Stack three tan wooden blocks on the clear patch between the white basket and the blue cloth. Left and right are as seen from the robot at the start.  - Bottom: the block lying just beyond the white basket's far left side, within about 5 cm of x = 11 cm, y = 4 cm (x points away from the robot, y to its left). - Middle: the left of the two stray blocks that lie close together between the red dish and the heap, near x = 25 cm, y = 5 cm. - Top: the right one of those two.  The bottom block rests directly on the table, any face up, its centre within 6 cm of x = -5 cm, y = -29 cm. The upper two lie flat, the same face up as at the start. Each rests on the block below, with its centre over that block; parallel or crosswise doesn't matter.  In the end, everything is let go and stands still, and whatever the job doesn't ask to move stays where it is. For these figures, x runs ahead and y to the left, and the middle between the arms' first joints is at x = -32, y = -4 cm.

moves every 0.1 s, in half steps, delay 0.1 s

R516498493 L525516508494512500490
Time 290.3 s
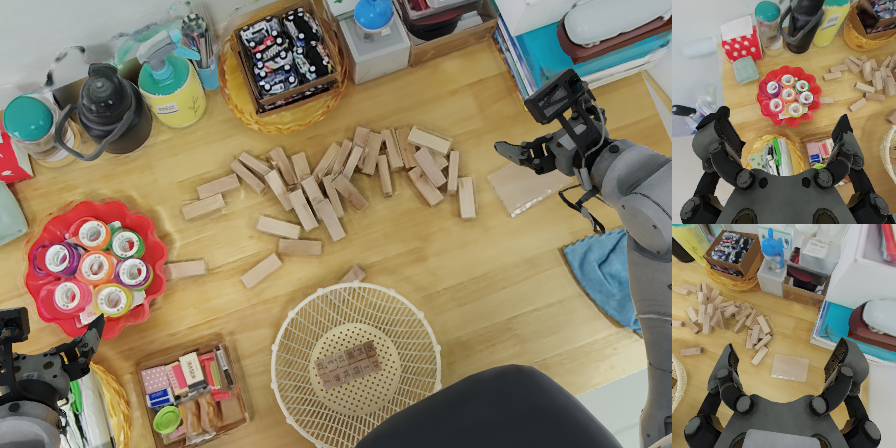C577 R564766347448556564577498564121e609763235 L409766277490560580599499514121e466761176

R531498487 L551530518487524499490
R541498484 L562536523485530500482
R541498484 L562534523485532500487e447486487
R543498485 L560536522484530502482e437482485
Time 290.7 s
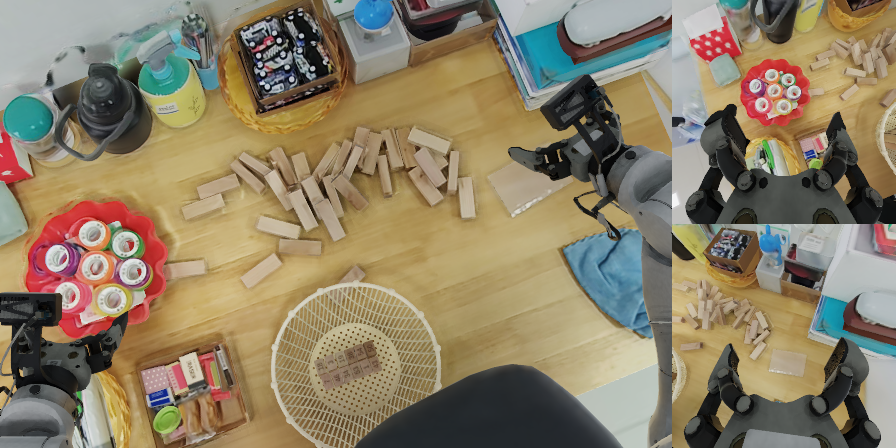C577 R569766344447556564577498564121e611762232 L419772280503566575600499497105e462760176

R543498485 L557538519483530504488
R543498485 L563536521483530504483
R541496484 L560536522483530504488e447480513
R541496484 L561536525485532505483e439476512
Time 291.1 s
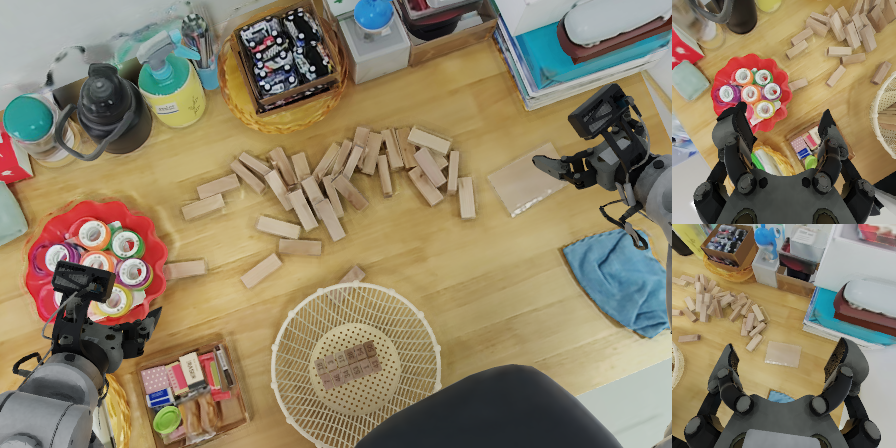C577 R577765341447556564577499564121e615761228 L431780284516575565597499476085e453757176

R541498484 L557540519484530507489
R541498484 L561536520486530507485
R542498482 L560536522486530507489e462480536
R536498486e523488481 L559538524486530507485e456474538
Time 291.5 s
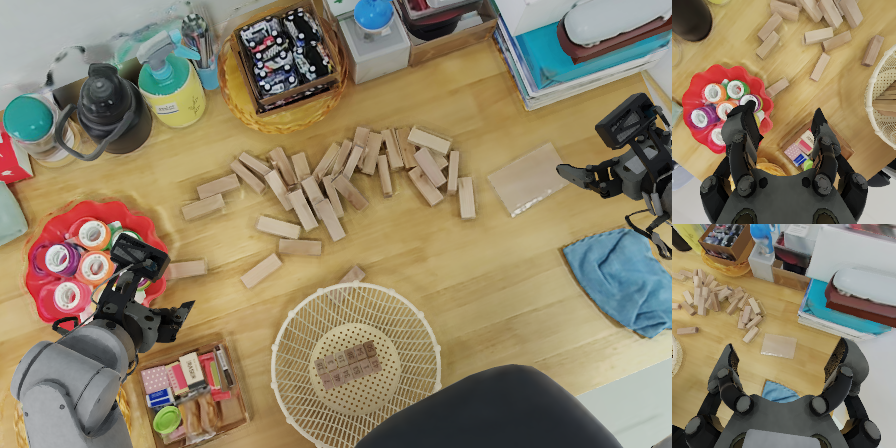C577 R585765338447555564577498564121e618759225 L443787288526582552590499456066e445754182

R528498490e521488485 L554540520485530509490
R525498491 L556538521487530510488
R525498491 L556538521489528511492e483482552
R517500496 L535522514493516506495e473476530
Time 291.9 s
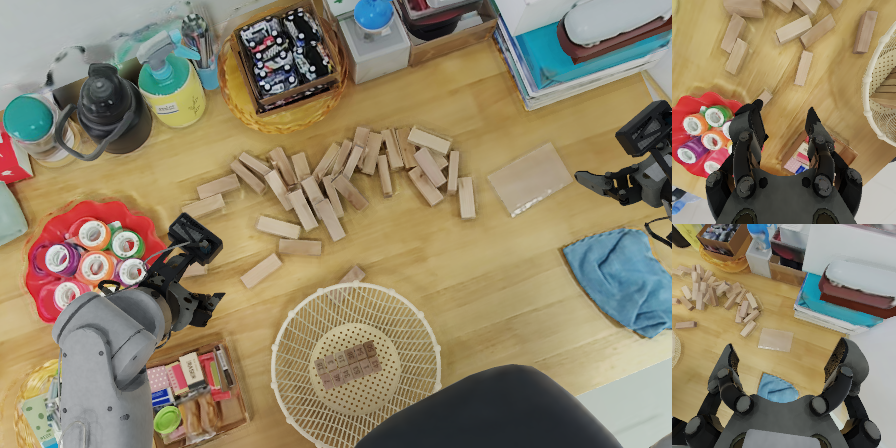C577 R590764336447556564577498564121e621758222 L455796292530588538579500438051e441751190

R515500495 L524522510495514507494
R513498494 L526526511494516509495
R515500495 L535526510493516506500e490482535
R510500496 L520512508497510503500e478476523
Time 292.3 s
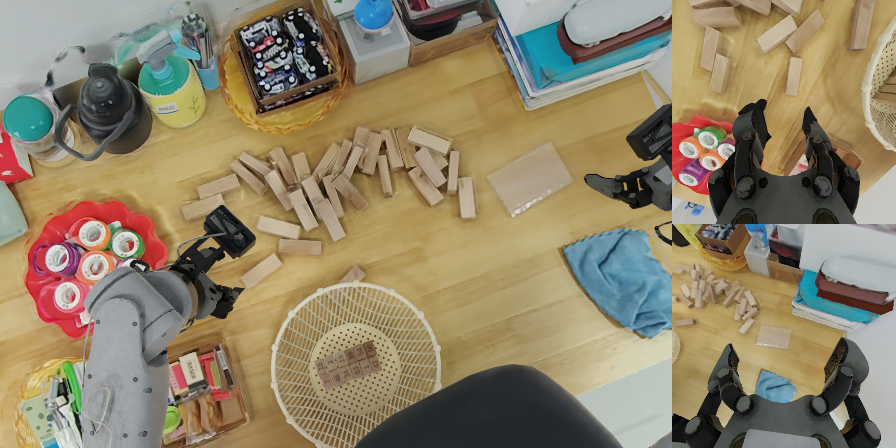C577 R593764335448556565577498564121e622757221 L463801295530590530570500429044e439748197

R510500496 L509512506496508505500
R512500496 L510514506496508505500
R512500496e516488492 L515514506498508504500
R512500496e518488492 L511512505498506504500e487484516
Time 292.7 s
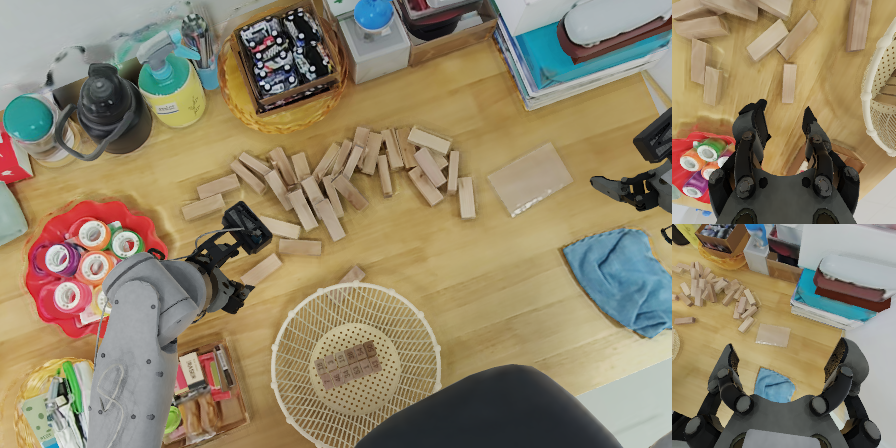C577 R595764334447555565577498564121e622756220 L465804296529592526567500426044e437745201

R510502496 L509508504e481480514
R510500496 L503506503498504504500
R512500496 L506508502499504502500
R515500495 L507508503499506502500
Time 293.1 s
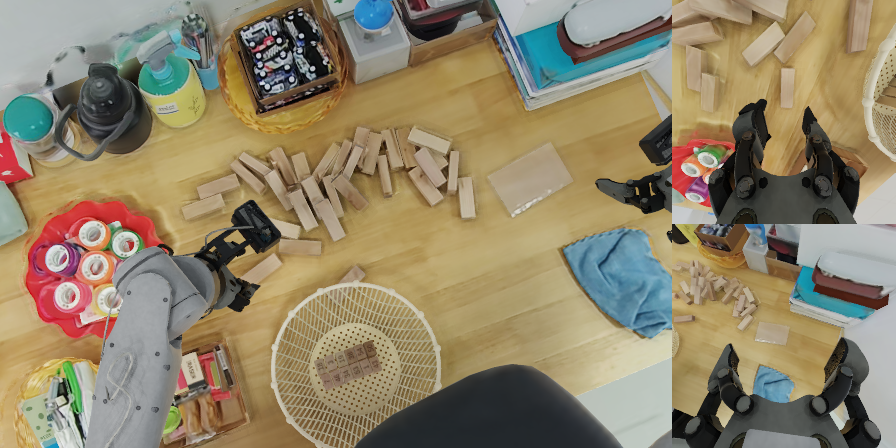C577 R597764333448556564577498564121e625755218 L467806296529593525564500424044e435743204

R512500496 L506506502e491488511
R507500499 L503502503e490488509
Re510492496
Re510492497
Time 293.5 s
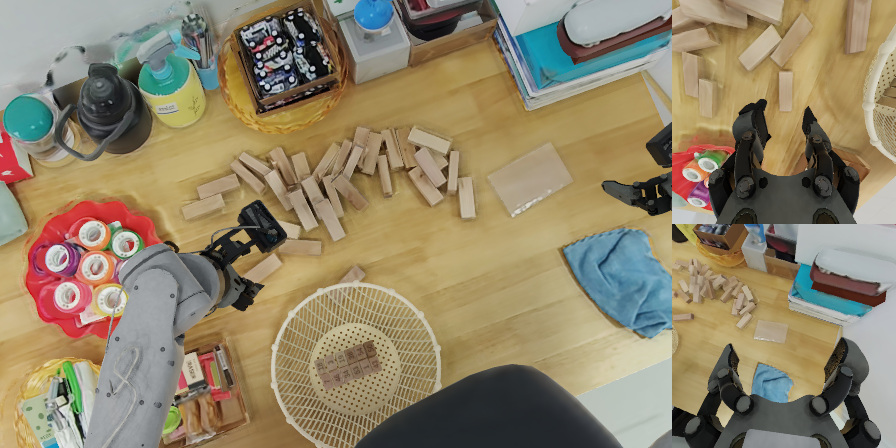C577 R598764333448556565577498564121e625755218 L468806297529593524563501422044e435742205

hold
hold
hold
L510528506498504499500
L521554513498506499500
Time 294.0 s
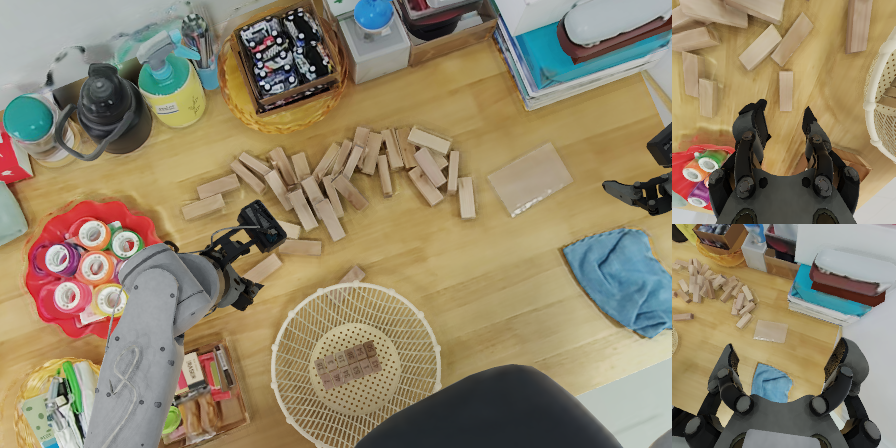C577 R598764333448556565577498564121e626754218 L468807297529593524563501422044e435742205

L517542507
L511530505
L510530508
L513526505e503496514
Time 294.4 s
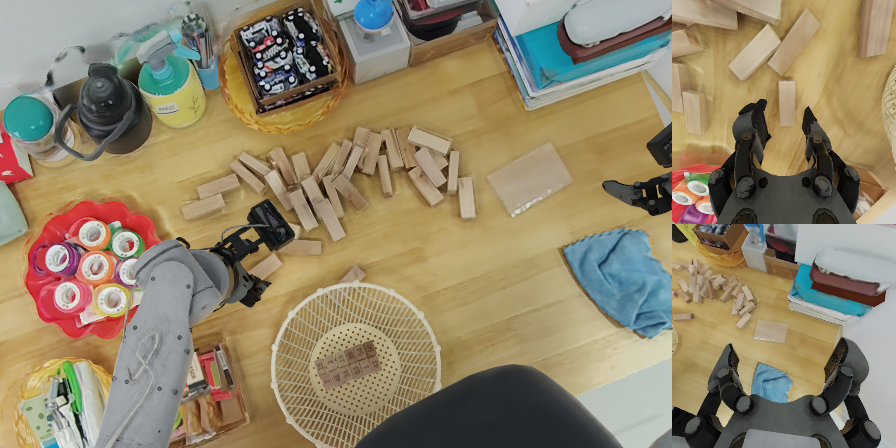C577 R598764333448556564577498564121e626754218 L470815299529593523561500421044e438743208

L509516504e497492512
L501506503501502503465
L500504500500500500465
L500500500500500500477
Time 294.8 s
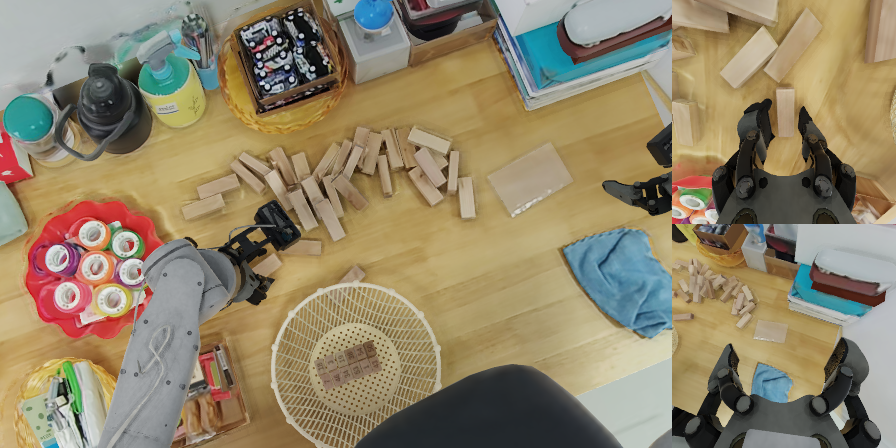C577 R598764333448556564577498564121e626754218 L472818300529593523561500421027e439742210

L500500500500500500488
L500500500500500500488
L500500500500500500488
L500486500
L500470500
L501446503
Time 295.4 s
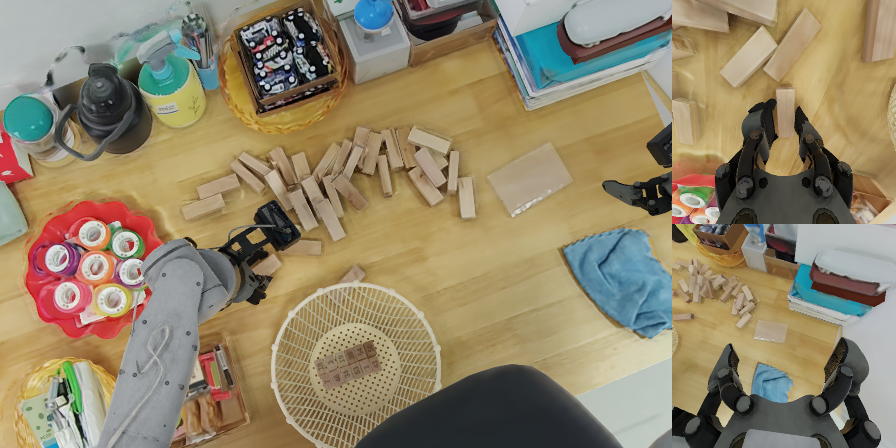C577 R598764333448556564577498564121e626754218 L472817299529593522561500421022e438742210

L501430503
L500452504
L498482504
hold
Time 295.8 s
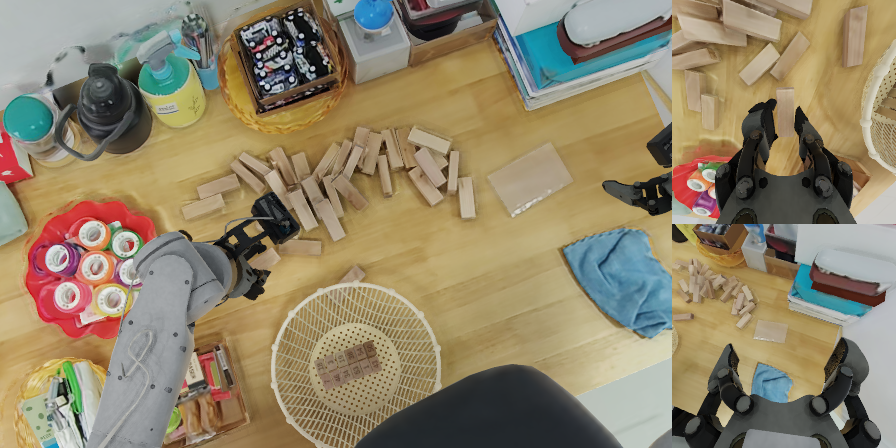C577 R598764333448556564577498564121e626754218 L472807300530593523561500421022e436740209

hold
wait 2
L520470499
L540440497500502500490
L558436502
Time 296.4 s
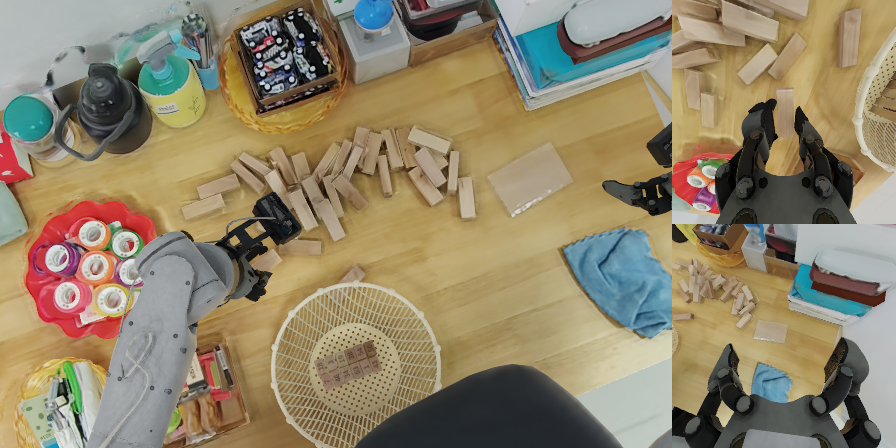C577 R598764333448556564577498564121e626754218 L474804299529593522561499421022e436740210

L561450503503504499490
L567466499500506500490
L572476497e505488526
L577484497503504499490e507488526
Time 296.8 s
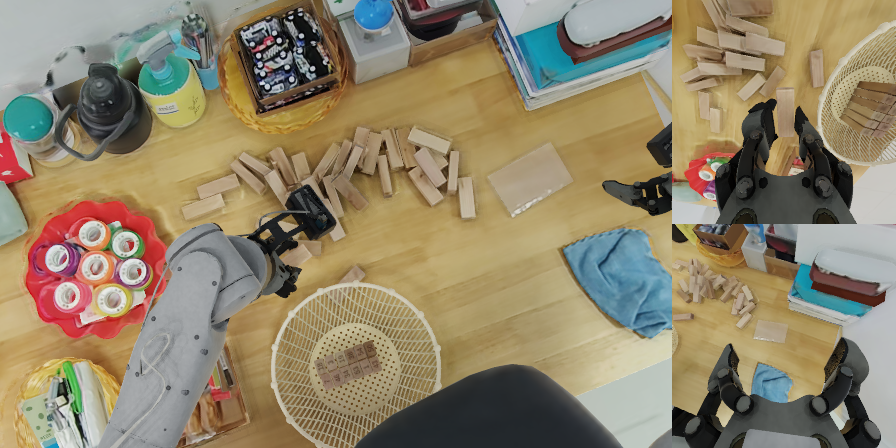C577 R598764333448556564577498564121e626754218 L486795299530593521560499420022e438740213

L572492497502506501490
L574496498
L576498499500506500490
L575500496e523492529
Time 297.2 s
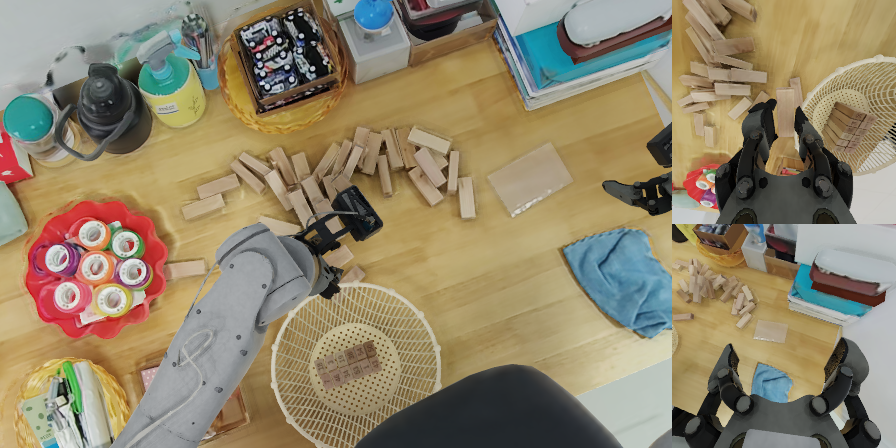C577 R598764333448556564577498564121e626754218 L503793298531593521557500418022e442739218

L573500495e520488530
L572500497501506503490
L575500496502506501490
L575500496
